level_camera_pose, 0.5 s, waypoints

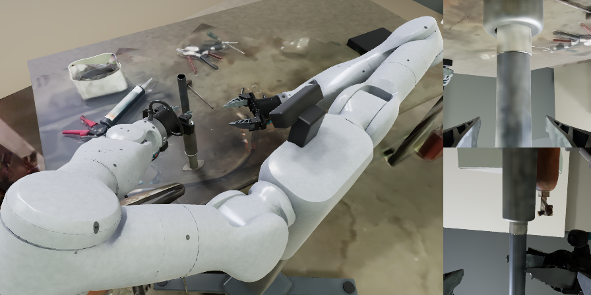R 27 604 586, -97 0 -24, 24 -1 -97, 72. L -101 547 555, 39 36 85, -91 1 41, 41. Camera 840, 0 80 61, 100 0 0
R507651397403500476524499403072 L475637389539536585409501541041

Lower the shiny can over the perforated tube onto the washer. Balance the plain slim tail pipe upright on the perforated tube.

L470632378539536585409501541054
